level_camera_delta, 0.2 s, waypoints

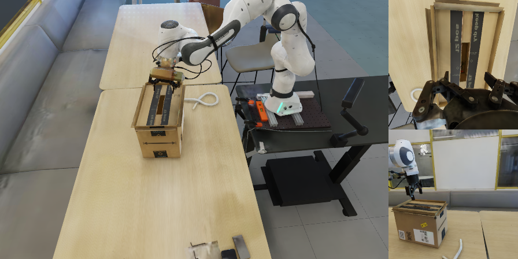R -154 771 948, -16 99 -1, -99 -16 3, 88. Camera 1104, 0 74 67, 100 0 0

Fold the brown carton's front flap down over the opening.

R517489505502500499500
